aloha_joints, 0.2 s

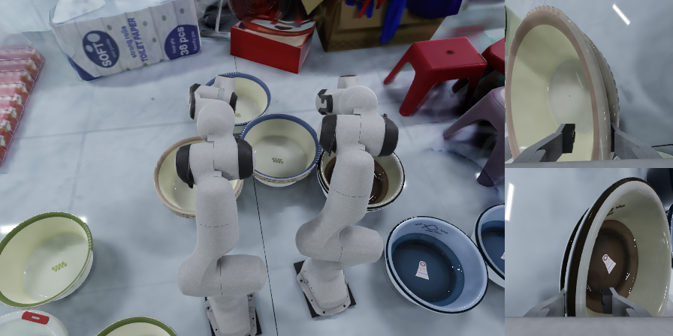R joints -22 31 -7 -102 -9 106 113, 475 -472 148, -49 2 -87, -87 3 49, 29. L joints -12 35 -1 -88 12 95 -25, 590 82 184, -40 30 -86, 68 -53 -50, 29. Camera -264 163 1293, 52 -15 -84, -27 -96 0
[-0.209, 0.616, -0.022, -1.540, 0.214, 1.664, -0.432, 0.37, -0.381, 0.542, -0.117, -1.778, -0.158, 1.846, 1.977, 0.37]

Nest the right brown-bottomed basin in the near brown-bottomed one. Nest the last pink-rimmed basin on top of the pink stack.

[-0.215, 0.635, -0.022, -1.501, 0.210, 1.644, -0.432, 0.68, -0.382, 0.558, -0.114, -1.745, -0.145, 1.826, 1.974, 0.68]
